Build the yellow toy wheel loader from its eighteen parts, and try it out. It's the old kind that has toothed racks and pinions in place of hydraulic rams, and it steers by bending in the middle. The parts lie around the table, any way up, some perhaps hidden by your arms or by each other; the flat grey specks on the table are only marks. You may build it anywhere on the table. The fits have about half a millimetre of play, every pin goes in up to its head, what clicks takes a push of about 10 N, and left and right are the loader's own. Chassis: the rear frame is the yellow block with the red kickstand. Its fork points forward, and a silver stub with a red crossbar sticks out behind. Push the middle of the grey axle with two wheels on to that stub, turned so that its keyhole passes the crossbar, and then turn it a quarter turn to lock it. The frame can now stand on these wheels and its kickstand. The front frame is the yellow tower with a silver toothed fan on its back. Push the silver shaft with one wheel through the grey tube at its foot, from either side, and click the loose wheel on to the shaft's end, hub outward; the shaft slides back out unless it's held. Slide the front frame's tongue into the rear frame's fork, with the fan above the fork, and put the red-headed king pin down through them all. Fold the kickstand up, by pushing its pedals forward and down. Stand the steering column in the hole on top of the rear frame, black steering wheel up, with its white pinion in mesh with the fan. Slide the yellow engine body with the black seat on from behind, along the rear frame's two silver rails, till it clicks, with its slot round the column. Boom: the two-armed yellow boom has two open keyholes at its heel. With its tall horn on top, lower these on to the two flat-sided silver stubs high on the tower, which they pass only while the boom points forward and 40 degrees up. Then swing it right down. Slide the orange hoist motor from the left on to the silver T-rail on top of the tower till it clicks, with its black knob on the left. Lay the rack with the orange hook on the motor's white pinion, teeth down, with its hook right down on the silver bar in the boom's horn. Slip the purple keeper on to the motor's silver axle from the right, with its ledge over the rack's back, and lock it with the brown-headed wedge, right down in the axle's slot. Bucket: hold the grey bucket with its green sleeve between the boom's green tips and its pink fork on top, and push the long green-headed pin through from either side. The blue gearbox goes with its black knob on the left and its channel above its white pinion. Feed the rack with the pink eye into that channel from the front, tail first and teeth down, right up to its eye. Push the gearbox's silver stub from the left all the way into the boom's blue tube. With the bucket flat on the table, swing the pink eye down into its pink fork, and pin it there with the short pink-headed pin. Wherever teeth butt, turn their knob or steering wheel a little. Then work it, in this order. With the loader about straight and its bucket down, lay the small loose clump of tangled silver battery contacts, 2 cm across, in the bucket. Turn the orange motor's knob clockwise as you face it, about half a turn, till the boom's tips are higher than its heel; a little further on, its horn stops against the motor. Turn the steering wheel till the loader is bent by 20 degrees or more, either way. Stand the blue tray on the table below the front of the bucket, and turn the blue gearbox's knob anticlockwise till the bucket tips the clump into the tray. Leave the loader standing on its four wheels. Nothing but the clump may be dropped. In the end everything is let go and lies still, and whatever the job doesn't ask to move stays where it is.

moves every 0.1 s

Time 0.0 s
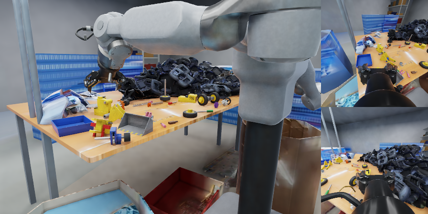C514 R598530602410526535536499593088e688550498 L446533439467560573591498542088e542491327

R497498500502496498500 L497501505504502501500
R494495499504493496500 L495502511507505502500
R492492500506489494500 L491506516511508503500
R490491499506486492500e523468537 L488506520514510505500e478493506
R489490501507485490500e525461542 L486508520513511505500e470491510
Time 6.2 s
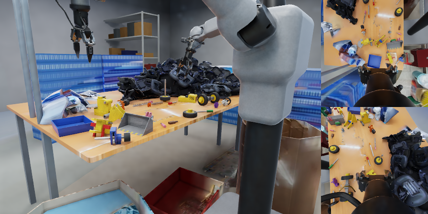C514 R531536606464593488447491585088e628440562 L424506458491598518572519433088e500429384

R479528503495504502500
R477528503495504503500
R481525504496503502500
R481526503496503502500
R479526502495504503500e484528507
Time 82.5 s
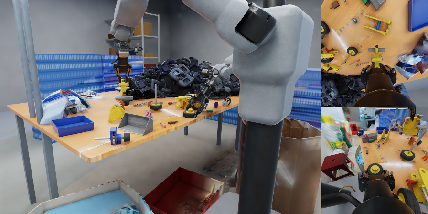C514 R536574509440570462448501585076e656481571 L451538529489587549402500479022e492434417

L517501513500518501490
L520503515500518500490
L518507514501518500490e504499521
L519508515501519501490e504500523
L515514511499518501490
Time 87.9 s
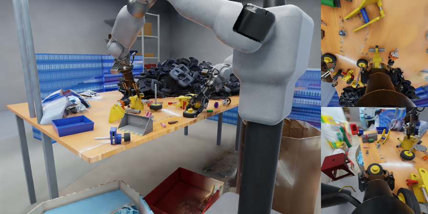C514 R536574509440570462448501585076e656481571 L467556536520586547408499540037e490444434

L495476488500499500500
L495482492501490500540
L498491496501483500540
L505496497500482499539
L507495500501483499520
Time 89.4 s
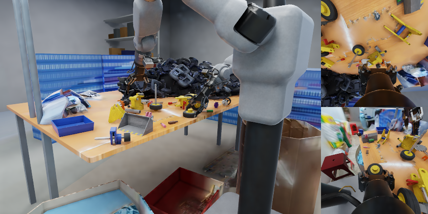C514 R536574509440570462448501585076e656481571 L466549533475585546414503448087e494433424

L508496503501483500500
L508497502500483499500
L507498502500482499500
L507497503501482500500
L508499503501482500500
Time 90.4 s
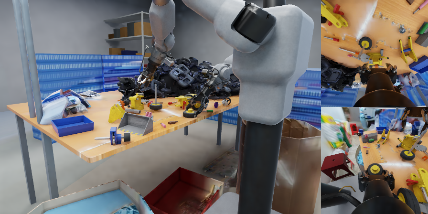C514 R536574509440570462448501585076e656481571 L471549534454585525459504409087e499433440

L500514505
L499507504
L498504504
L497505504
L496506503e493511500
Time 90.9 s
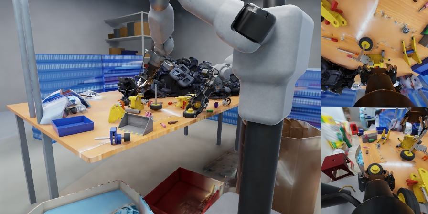C514 R536574509440570462448501585076e656481571 L470553536454585525459505409087e497437441

L496506502e492513500
L497506503
L497505503
L498503503
L499501502
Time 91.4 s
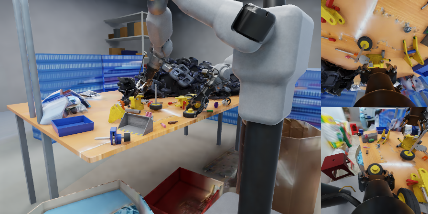C514 R536574509440570462448501585076e656481571 L469555536454586525459505409087e494440442

hold
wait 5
L498506501500499500500
L496510502
L496512502
L496507500499499499500
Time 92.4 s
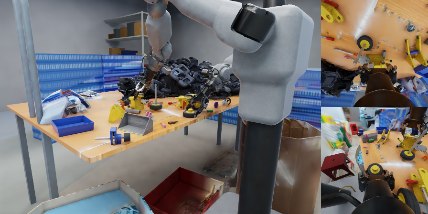C514 R536574509440570462448501585076e656481571 L467559537454585525460505409087e494443443

L497505500e494510499
L496505501e494511498
L498507502
L497507501
L497506502
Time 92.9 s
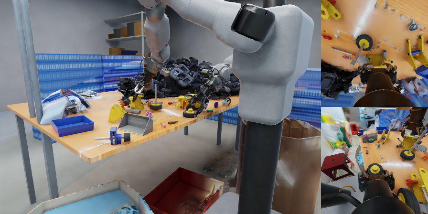C514 R536574509440570462448501585076e656481571 L466561538455586524461505408087e492446444

L498505501
L499502500500500500460
L499501499500500500460e497504497
L499501499500500500460e497504497
L500501499500500500460
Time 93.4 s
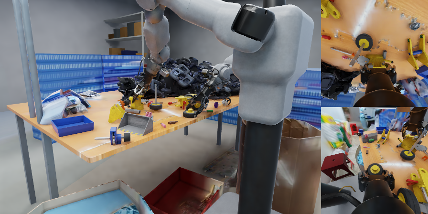C514 R536574509440570462448501585076e656481571 L465562539454586524461505408078e492447444

L500501499500500500460
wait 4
L500496499
L500491499
L501481499500498497490
L501472502502496493490
L499469506504493489490
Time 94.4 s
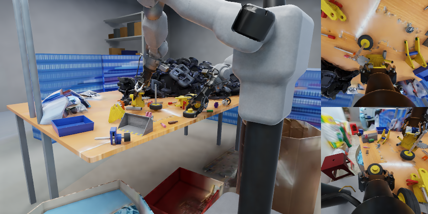C514 R536574509440570462448501585076e656481571 L467557537461589522465508407078e491446440

L499472505505491486490
L500475505505490485490
L500476505505490485490
L501476506505491485490
L502478504504490485490
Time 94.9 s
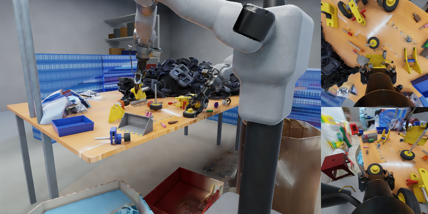C514 R536574509440570462448501585076e656481571 L468547538483596523485521403078e488447433

L502479504504490484490
L503479505505490484490
L502479504505490485490
L503479504505491485490
L504478505505491484490
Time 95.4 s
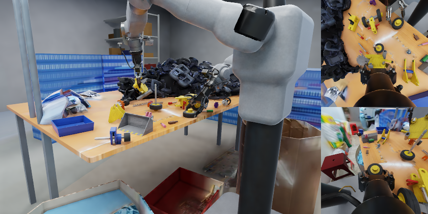C514 R536574509440570462448501585076e656481571 L471539538507596528509527404078e486450429

L503479504504490484490
L503479504504490484490
L503480504505490484490
L503480504505490484490
L504480503504490484490
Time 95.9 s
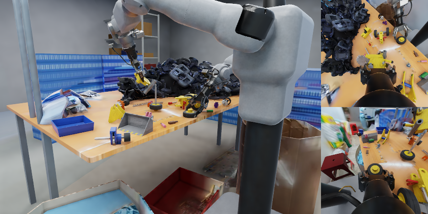C514 R536574509440570462448501585076e656481571 L474531539529589536534526410078e483455426

L504481504504490484490
L503481504505491484490
L503482503505491484490
L504482503504490484490e497505489
L504484503504490484490e498504489
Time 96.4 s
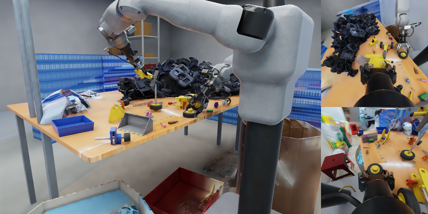C514 R536574509440570462448501585076e656481571 L477523540546575548556518419078e481460421

L503486502504490485490
L502490501504490485490
L505491501504491484490
L505496502504492484490
L503500502505491484490
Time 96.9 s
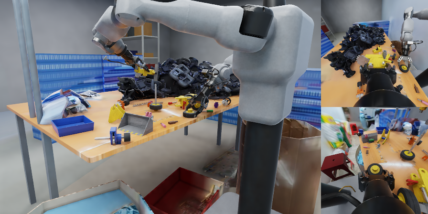C514 R536574509440570462448501585076e656481571 L478521540555557561572504431078e479466415

L502504501503494490490
L502505500502499496490
L503501503
L502501503501500499490
L501501503
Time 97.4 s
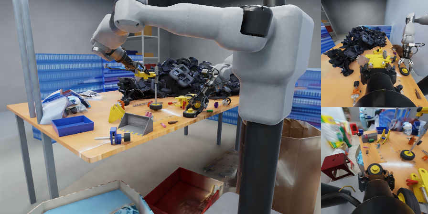C514 R536574509440570462448501585076e656481571 L478525540556553563575500434078e479470412

L501502502501499499490
L501500502
L502497501
L501496501
L501496501
L501496501
L501497501
L501497501
L501497501
L500497501
L500497501
L500497501
L500497501
L500497501
L500497501
L500497501
L500498501
L500498501
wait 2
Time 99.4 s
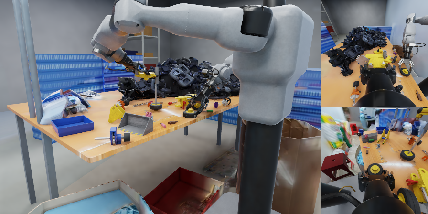C514 R536574509440570462448501585076e656481571 L479526540556552564575500434078e478471412

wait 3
L498498499500497500490
L495497498500494500490
L497498496500495499490
L500500497
L501501498
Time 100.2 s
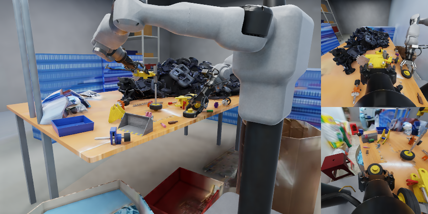C514 R536574509440570462448501585076e656481571 L477525540552551568579500439078e479470408

hold
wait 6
L501501499500498500490
L501501498
L502500498
hold
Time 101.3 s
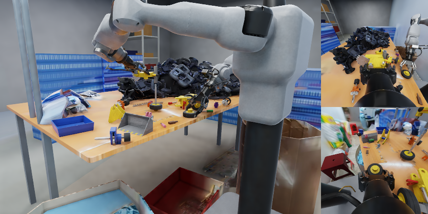C514 R536574509440570462448501585076e656481571 L478525539552551569580499440078e479470406

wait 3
L499503500
L499506500
L500507500
L500509500
L500509500
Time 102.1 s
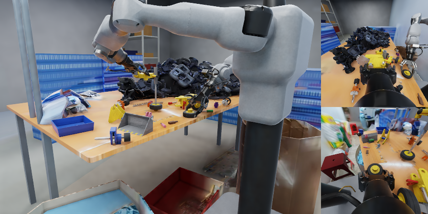C514 R536574509440570462448501585076e656481571 L478527539551551569580499441078e479471406

L500509500
L499509500
L499509500
L500509500
L500509500
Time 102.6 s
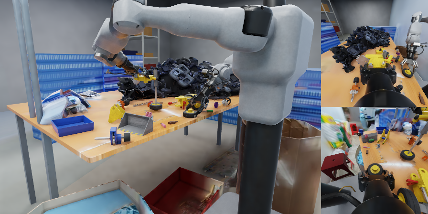C514 R536574509440570462448501585076e656481571 L477530539551551569580499441078e478472407

L500509500
L500509500
L500509500
L500509500
L500509500
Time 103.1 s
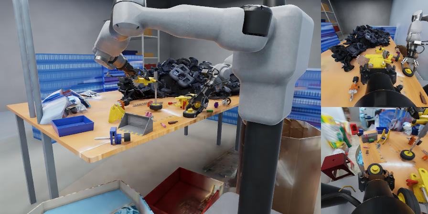C514 R536574509440570462448501585076e656481571 L478533539551551569580499441078e478473407

L500509501
L500509501
L500509500
L500509500
L500510500
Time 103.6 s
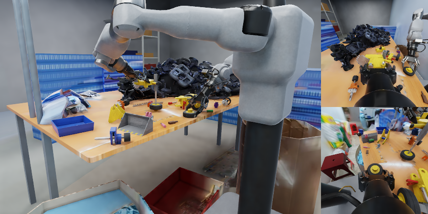C514 R536574509440570462448501585076e656481571 L478536539551551569580499441078e478475408

L500509500
L500509500
L500510500
L500509500
L500509500
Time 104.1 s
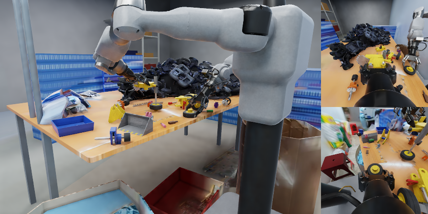C514 R536574509440570462448501585076e656481571 L478539539551551569580499441078e478476408

L500510500
L500509500
L500509500
L500510500
L500509500
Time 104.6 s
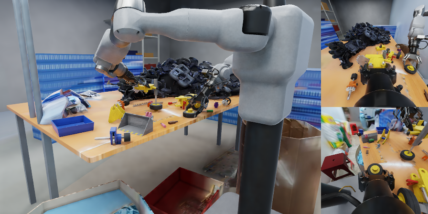C514 R536574509440570462448501585076e656481571 L478543539551551569580499441078e478477409

L500509500
L500509500
L500509500
L499509500
L499510500
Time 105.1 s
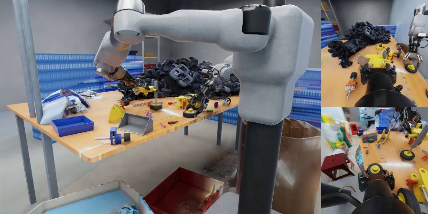C514 R536574509440570462448501585076e656481571 L477546539551551569580499441078e478479409

L500509500
L500509500
L500509500
L500509500
L500509500
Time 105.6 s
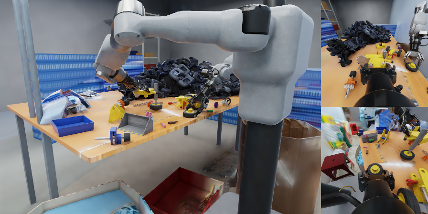C514 R536574509440570462448501585076e656481571 L478549539551551569580499441078e478480410

L500509500
L500509500
L500509500
L500510500
L500509500
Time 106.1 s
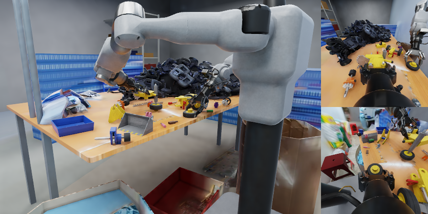C514 R536574509440570462448501585076e656481571 L478553539551551569580499441078e478481411

L500509500
L500509501
L500509500
L500506500
L500503500
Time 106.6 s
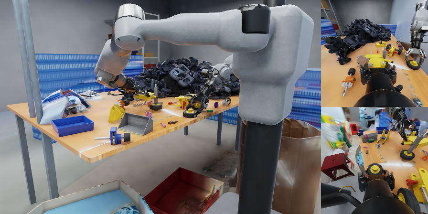C514 R536574509440570462448501585076e656481571 L478555539551551569580499441078e478482411

L500503500
L500503500
L500502500e500496501
L500502500e500496501
hold
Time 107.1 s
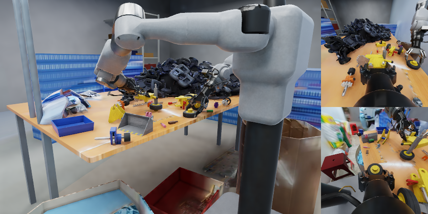C514 R536574509440570462448501585076e656481571 L478556539551551569580499441078e478482412

hold
hold
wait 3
R500495500
R500491500
R497478500500498501490
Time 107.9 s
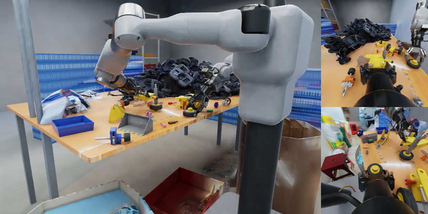C514 R536572510440571462447502585076e656480570 L478556539551551569580499440078e478482412

R495467500
R484458508500497501490
R477456513500495501490
R469458522501495501490
R466460524501496501490
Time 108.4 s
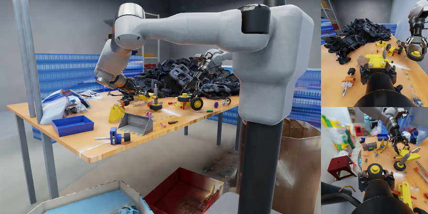C514 R527552514444570457441502581076e653473571 L478556539551551569580499440078e478482412

R464462525501497501490e473475502
R464464525501496501490e471474500
R466469526501496501490
R467473525501498501490
R467474524501498501490
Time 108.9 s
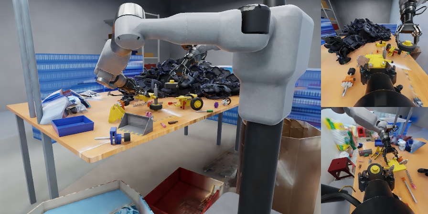C514 R511537525447570453435502576076e640463571 L478556539551551569580499440078e478482412

R467474523501496501490
R466477525501497501490
R468480524500498501490
R480488516e480490496
R481495514501498501490e480493496
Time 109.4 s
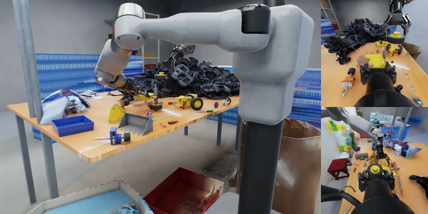C514 R498528534449570450431501572076e626459570 L478556539551551569580499440078e478482412

R482501513501496500490
R481501514500497500490
R484501513500498500490
R488500509
R494504505
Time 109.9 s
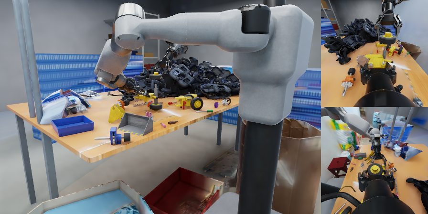C514 R492529539451570448428501569076e617459568 L478556539551551569580499440078e478482412

R498507502
R499509500
R499508500
R499508500
R499508500
